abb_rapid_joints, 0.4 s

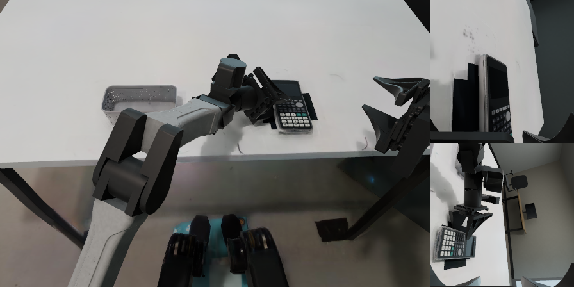R joints -23 76 53 -4 -66 -99, 395 -273 213, 70 69 -18, 32 -7 95, 55. L joints -28 144 110 10 24 -61, 532 -149 36, 55 -75 -37, -5 -47 88, 59. Camera -14 28 614, 60 -1 -80, -1 -100 1
T_ROB_R: MoveAbsJ [-23.2,75.9,52.9,-3.8,-65.8,-98.8], vmax, fine, tool0;
T_ROB_R: g_MoveTo 54.9;
T_ROB_L: MoveAbsJ [-27.7,144.3,110.5,9.8,24.0,-61.4], vmax, fine, tool0;
T_ROB_L: g_MoveTo 58.6;

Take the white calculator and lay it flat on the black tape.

T_ROB_R: g_MoveTo 53.8;
T_ROB_L: MoveAbsJ [-21.0,123.6,89.6,5.9,28.6,-58.3], vmax, fine, tool0;
T_ROB_L: g_MoveTo 59.7;
